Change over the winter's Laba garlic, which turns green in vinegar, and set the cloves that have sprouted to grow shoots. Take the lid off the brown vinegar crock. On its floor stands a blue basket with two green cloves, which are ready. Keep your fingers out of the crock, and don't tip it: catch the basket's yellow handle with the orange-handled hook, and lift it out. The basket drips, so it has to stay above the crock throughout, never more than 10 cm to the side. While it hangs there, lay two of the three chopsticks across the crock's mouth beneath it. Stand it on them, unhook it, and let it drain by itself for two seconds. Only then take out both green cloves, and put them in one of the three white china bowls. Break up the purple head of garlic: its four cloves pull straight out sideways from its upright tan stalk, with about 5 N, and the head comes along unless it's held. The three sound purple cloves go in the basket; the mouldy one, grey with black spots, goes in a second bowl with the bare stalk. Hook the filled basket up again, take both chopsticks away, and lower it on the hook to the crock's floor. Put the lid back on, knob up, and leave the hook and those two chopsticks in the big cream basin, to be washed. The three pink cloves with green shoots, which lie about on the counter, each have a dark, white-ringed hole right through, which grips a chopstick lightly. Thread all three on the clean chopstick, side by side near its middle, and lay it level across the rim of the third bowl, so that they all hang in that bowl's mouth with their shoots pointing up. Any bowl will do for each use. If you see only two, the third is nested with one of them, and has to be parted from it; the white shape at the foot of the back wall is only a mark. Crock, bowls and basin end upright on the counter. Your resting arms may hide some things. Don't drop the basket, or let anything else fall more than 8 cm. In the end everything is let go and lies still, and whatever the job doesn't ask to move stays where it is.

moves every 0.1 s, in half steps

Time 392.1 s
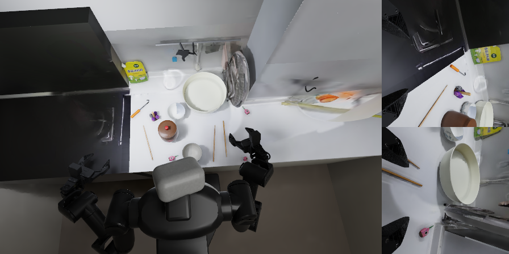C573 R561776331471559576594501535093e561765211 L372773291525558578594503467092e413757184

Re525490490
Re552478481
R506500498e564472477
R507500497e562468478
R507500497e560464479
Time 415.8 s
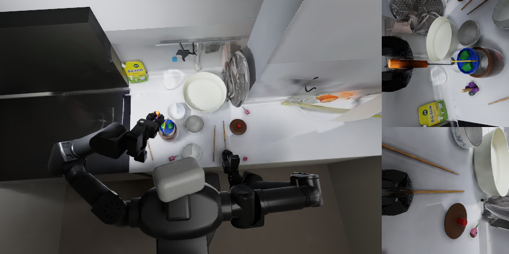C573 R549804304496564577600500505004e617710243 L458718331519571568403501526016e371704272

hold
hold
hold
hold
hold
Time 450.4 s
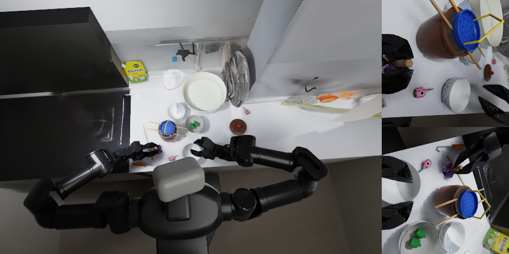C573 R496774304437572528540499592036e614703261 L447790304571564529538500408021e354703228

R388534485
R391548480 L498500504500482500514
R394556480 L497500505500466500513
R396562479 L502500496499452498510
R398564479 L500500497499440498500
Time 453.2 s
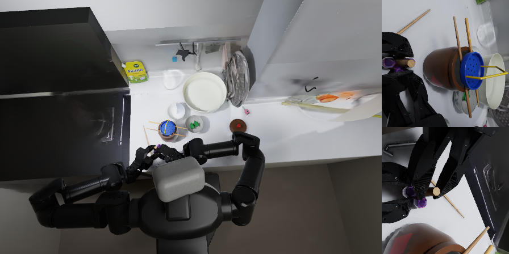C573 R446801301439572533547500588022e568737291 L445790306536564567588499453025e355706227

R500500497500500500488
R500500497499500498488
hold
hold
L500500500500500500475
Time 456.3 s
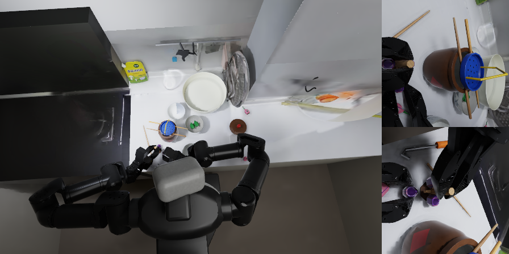C573 R453801297439572533547500588022e574736289 L444790307536564568588500453013e355706227

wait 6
R507476497 L499500498500500500518
R513454494 L499500498500500500518
R521410514501492502490 L500498500500500500515
R530380527503486503490 L500498500500500500507
R534362545507486502490 L502500499501522502518
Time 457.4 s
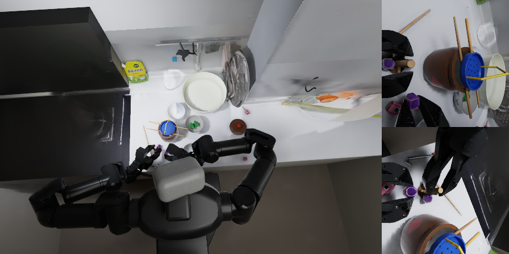C573 R458786297437573528542502591022e580727291 L444790306536565567588500453029e355706227

R536364541506484501490 L504500499501542502517
R534366555505484503490 L492498506503558503512
R535372569505484503490 L497496505503572500505
R529424603506488501490 L489498509504574502500
R520470633506492501490 L492498509504574502500
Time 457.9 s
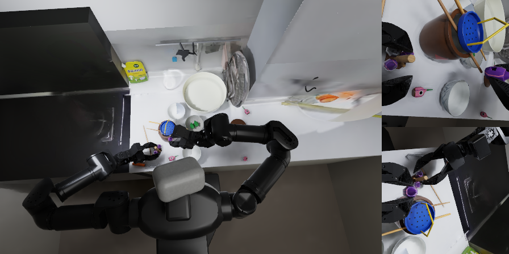C573 R467758313433572517525501597022e589705292 L447791303571564529539499408046e355703228

R515508614503496500490 L496496508503576500486
R508522592 L496496508503576500486
R501518543 L496496508503576500489
R499508511 L499496508504576499495
R497500500 L500496510503562497500e545578572
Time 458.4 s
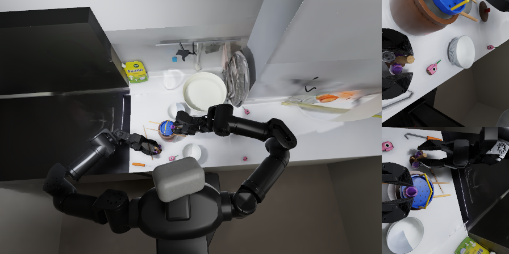C573 R468761328432572517524500597022e589706293 L446791300572565474467499405032e360718244

L502498509502550499500e545566559
Re500490503 L505498509502524499467
Re500490503 L506498511502504499468
R503498503 L499498506502500499478
L500500503502500499487
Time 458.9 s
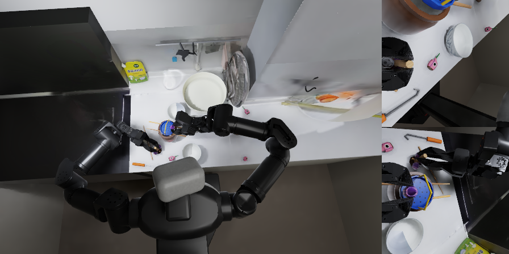C573 R468761327432572517524500597022e589705293 L446790301567564463452500412013e365725251

L500500503500500500487
L501498502500500500487
hold
hold
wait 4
R490506503 L501496504500476500490
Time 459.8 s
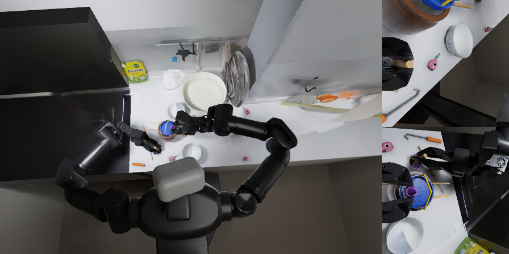C573 R468761328432572517524500597022e588705294 L447790302569564466456500410013e364724249

R479510506 L502492506500452500490
R464516506 L496496498498434501490
R457522507499502498490 L497498497498422501490
R465524505 L495502491497420503490
R477524500 L496502488497420503490
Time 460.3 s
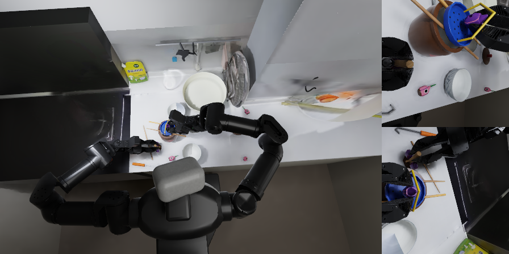C573 R460765330433572518526500597022e581707298 L446788307574564520525502403013e355708232

R486524501 L497504487497420500490
R486522499 L497506484496422498490
R492514496500500500514 L499506483494422499490
R496506495500500500506 L501506486496420498490
R496502495 L509508485497436497490
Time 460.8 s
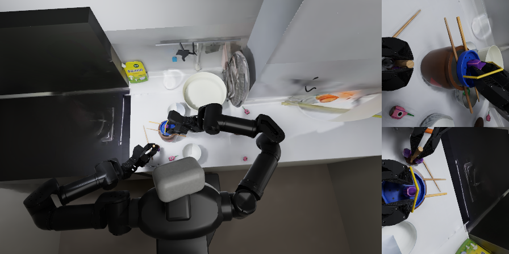C573 R459768331433572519526500596028e579709298 L443789309539564566585503447013e354702226

R496500495 L512514483496450495490
R496500495 L511510488496474495514
L512506490497496497512
L503500497500500500510
hold
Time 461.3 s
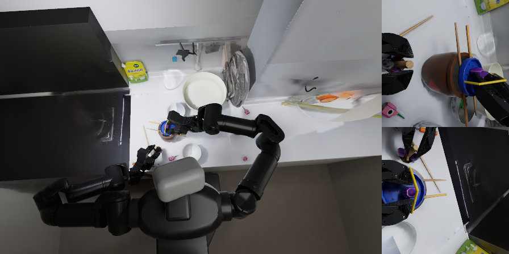C573 R458768331433572518526500597027e579709298 L444790307529564571592501462023e355710228

hold
L500502497
hold
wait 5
R510490497
R522480495
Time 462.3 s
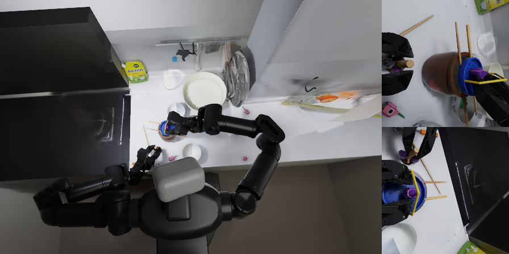C573 R459768329433572517526500597027e580708298 L444790307529564571592501462024e355710228

R536452497
R542430494
R529438453503502503508
R518460414501504502508
R497512392500502500506
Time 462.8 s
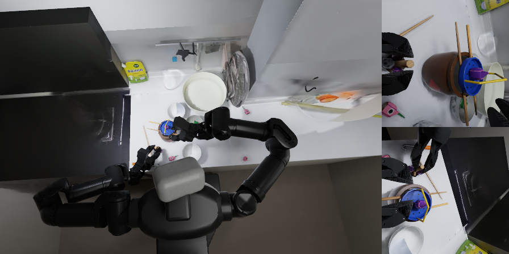C573 R466757317433572520528500596033e587705294 L444790307529564571592501462024e355710228

R482548401503504500500
R473592416497506500500
R465610435494506499500
R467622452496508498500
R466624461496508498500
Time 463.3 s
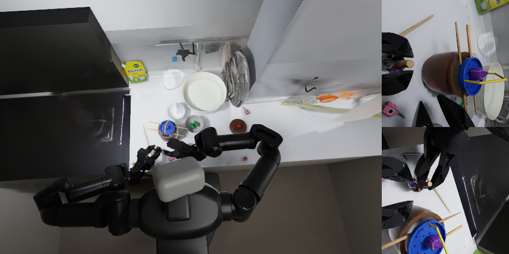C573 R457779302434571525535499594034e582721293 L444790307529564571592501462024e355710228

R475608469496508498500
R480588475496506498500
R489550486
R499520496
R501502504
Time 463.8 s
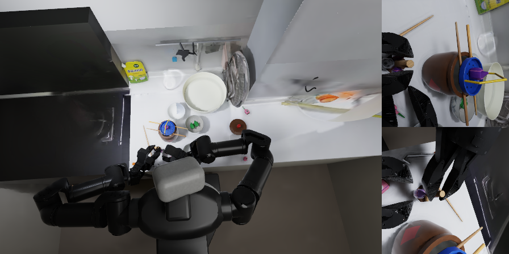C573 R454794297436572526537500593034e577731291 L444790307529564571592501462024e355710228

R502500506
R502500506
R501500504
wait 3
R489508506500502500500
R480516511500504500500 L501500502500504500500
R474522509500504500500
R472528507500504500500 L495500504500504500500
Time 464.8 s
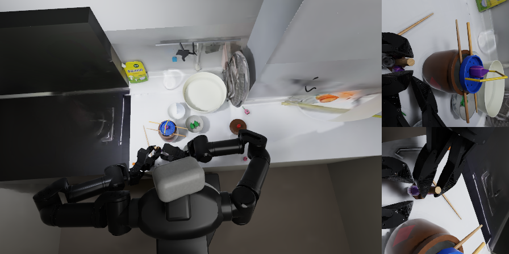C573 R449796301436571529541500591034e573733292 L445790306531564570592500460024e355710228

R474530506 L497500503
R475532505 L497500505
R487520500499500498474 L501498504
R496508495499500498474
R499502496497498500482
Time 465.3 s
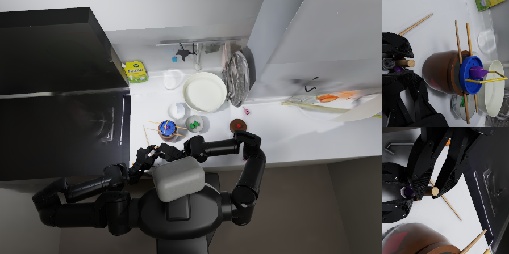C573 R446800302437572529541500591022e568736292 L444790307531564570591500459024e355709227

R501502494498498501488
R503504497500500500488
R503504497499500498488
R501502494
R500502497
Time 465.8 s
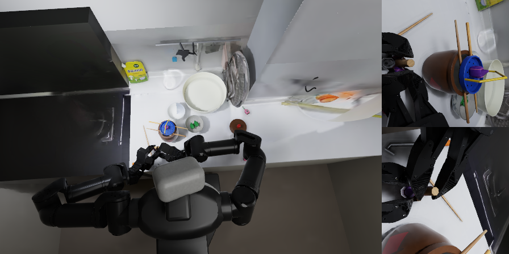C573 R446800302436572529541500591022e569736292 L444790307532564570591500459024e355709228

L500500500500500500475
L500500500500500500475
L500500500500500500484
L502500499500500500487
L502500499500500500487
L499502498500500500487
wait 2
R503502497
R506502495
R508500494
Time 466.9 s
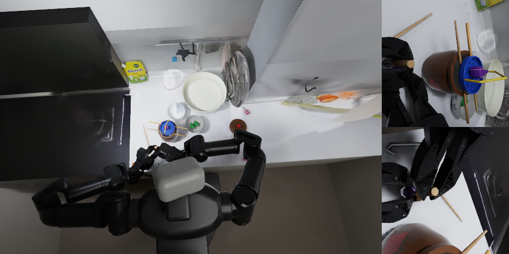C573 R446800302436572528541500591022e569735292 L444790307532564570591500459014e355709227

R508502494
R507502492
R508502491
R509504492
R509504498 L497500503
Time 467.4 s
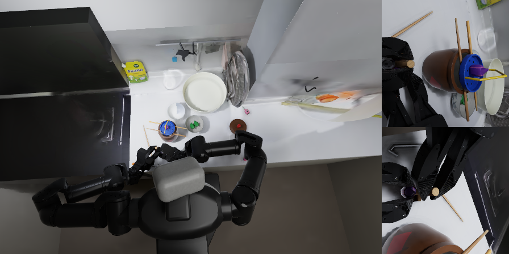C573 R447800301436572528541500591022e570736291 L445790306532564570591499459013e355709227

R508504494 L497500503
R507502489
R509502492
R511500494
R515500493
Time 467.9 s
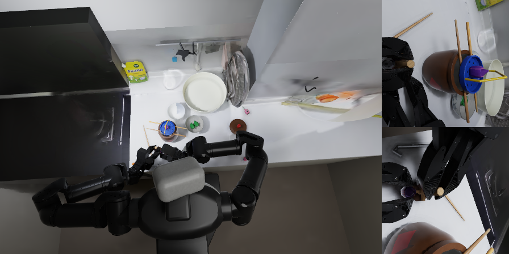C573 R449801300437572528541500591022e572735291 L444790307531564570591500459013e355709228

R518502491
R517498489
R515494493
R507494497
R500496500
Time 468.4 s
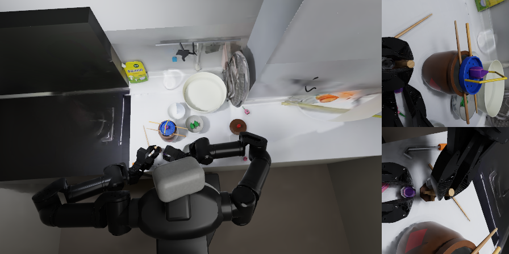C573 R453802298437573528541500591022e575735289 L444790307531564570591500459013e355709228

R497494500
R498494501
R498494501
R498496501
R498496501
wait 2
R506476498 L500500500500500500518
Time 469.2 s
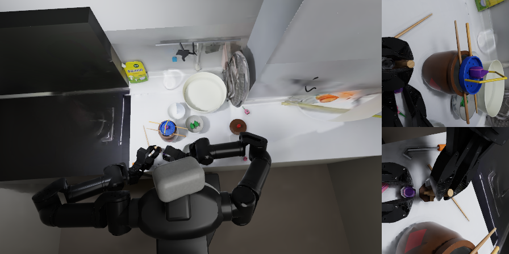C573 R453801298437573528541501591022e576733290 L444790307531564570591500459014e355709227

R512454496 L500500500500500500518
R521412506503496500490 L500500500500500500515
R528382516504492502490 L500500500500500500506
R529364526505490503490 L503500500500520500518
R530366524504490502490 L504500499500542500517
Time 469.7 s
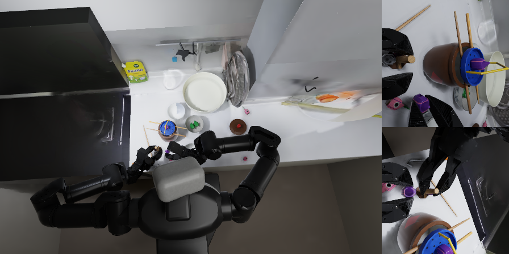C573 R460777298436573523535502594022e583721292 L447791305541564565586498448037e355707227

R530366537504490502490 L491498508503558503512
R531370547507488502490 L492498506503572503505
R527418587507492502490 L488498510504576505500
R519466619504494502490 L488498510505574503500
R515508611 L490498510504574502486
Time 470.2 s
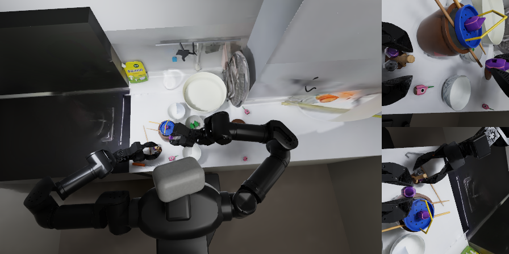C573 R466758315433572517526501597022e589705293 L447791302573565523531498405044e355705229

R506522590 L493498508503576500486
R503520542 L496496511504574499489
R500508510 L498496510504574499495
L499496511503562497500e543586566
L501498514503548497500e545574556
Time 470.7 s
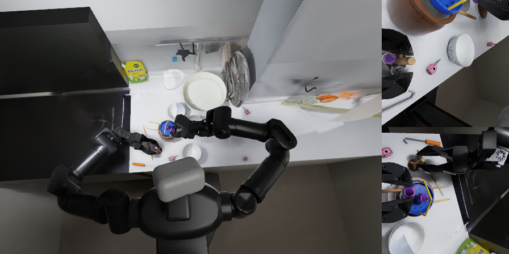C573 R467760323433572519527500596022e589706293 L446790301572565475469499405032e361722243

L503498510502524499468
L503498510502504499468
L498498507503498500478
L498500504501500502487
L498500501500500500487
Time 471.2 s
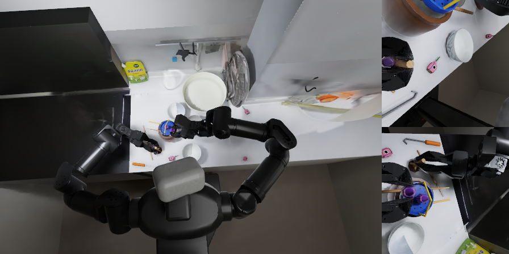C573 R467760323433572518526500596022e588706293 L447790302570564468459500409014e364726246

L500500503500500500487
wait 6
R491508502 L501496502500478500490
R480516504 L501492504500454500490
R477526503 L495496497498438501490
R478530502 L497500497498426501490
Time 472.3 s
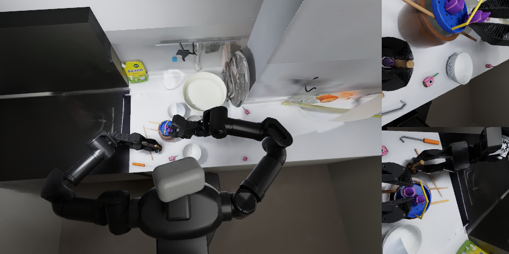C573 R463763324433572518526500596022e586708295 L447789306577564499498501400014e358716237

R487530503 L497502490497422503490
R494528499 L496502485496424501490
R500518500500502500514 L497504484497424500490
R500508497500502500506 L499508483496424501490
L500506482494424499490
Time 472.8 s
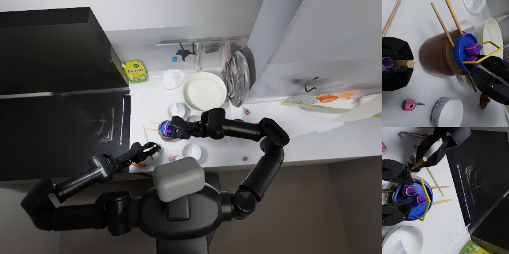C573 R462768325433572519528500596028e584710295 L445789308559564549562502422014e354700226

L503504485496424498490
L507508484496440495490
L513510484498454494490
L508510491497476497514
L514506489496496495512
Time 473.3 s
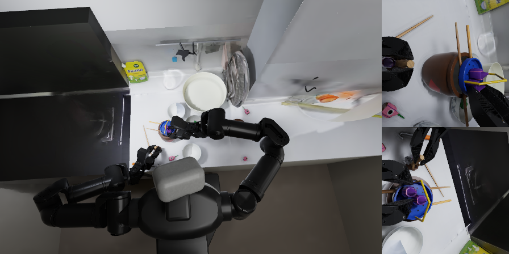C573 R462768324433572519527500596027e584711295 L444790307529564571592500462015e356710227

L502502496499500498509
hold
L502502496
L502502496
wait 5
R507488499
R513476497
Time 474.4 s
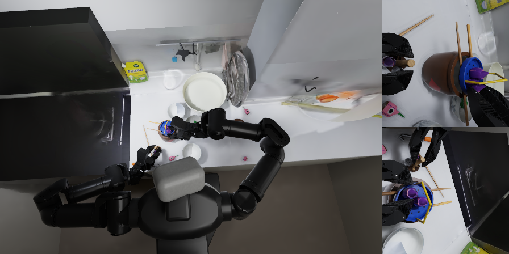C573 R462768323433572518527501596027e584710295 L444790307530564571592500462023e356710227

R526456497
R533440496
R526464469503502500508
R515492439503502500508
R495534409500502500506
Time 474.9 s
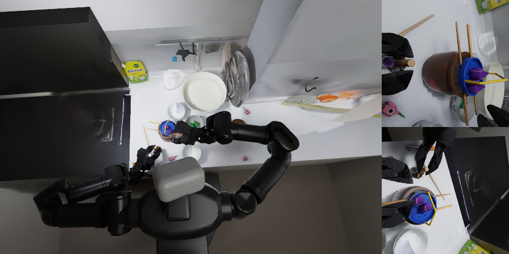C573 R468760315433571521530499596033e590708291 L444790307530564571592500462023e356710227

R482558404500504500500
R472582396496504498500
R466588407496504498500
R458600442494504499500
R451608475496506501500
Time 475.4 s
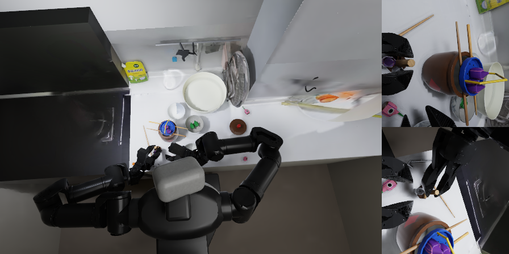C573 R459781297434571525535499594034e584723291 L444790307530564571592500462023e356710227

R461596503499508498500
R468578508497506497500
R483540511
R497514503
hold
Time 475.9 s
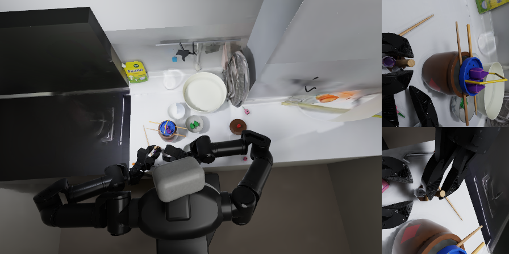C573 R454793298436572527538500592034e577732290 L444790307530564571592500462023e356710227

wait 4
R489508509 L498500501
R480516514500502500500 L500500503
R473522514 L499500506501502502500
R470528514500502500500 L498498507
R473528514 L497498505
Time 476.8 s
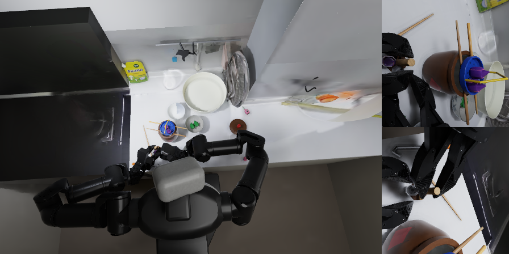C573 R448798301436572528540500592034e571735291 L445790307530564570592500461023e356711227

R476528509 L498498504
R488518504500500500474 L498500504
R497506500500500500474 L498500504
R500502500500500500481 L498498504
R500500500500500500489
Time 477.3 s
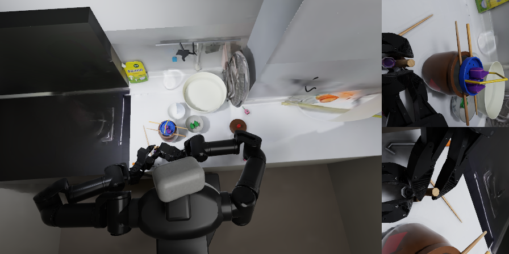C573 R446801302436572528540500592021e569736292 L444790307530564571592500461023e356711227

R500500500500500500489
R500500500500500500489
hold
hold
L500500500499502498476
L500500500499502498476
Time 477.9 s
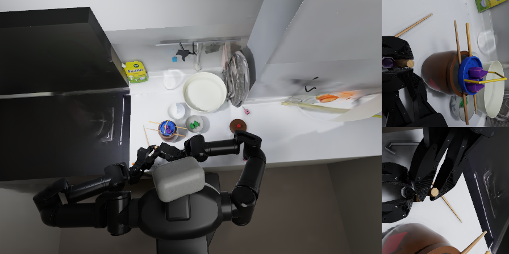C573 R446801302436572528540500592022e569736292 L445790307531564570592500460016e355710227

L497500500500500500484
L502500499500500500487
L502500499500500500487
L500500500500500500487
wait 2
R503500497
R505500496
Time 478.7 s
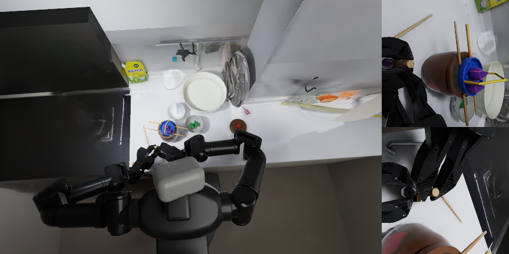C573 R446801302436572528540500592022e569736291 L444790308530564570592500460013e355710227

R506502495
R508502494
R509502492
R508502491
R508504494
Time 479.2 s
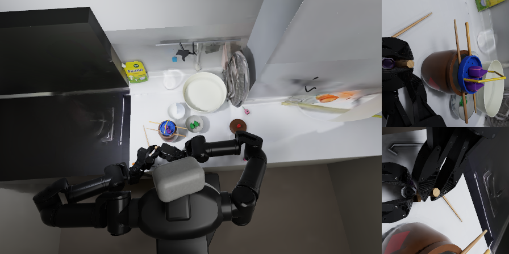C573 R447800302436571528540500592022e570736291 L445790307531564570592499460013e355710227

R509506498 L496502501
R508506494 L496502501
R508504488 L496502501
R511502491 L496502501
R513502494 L494502502
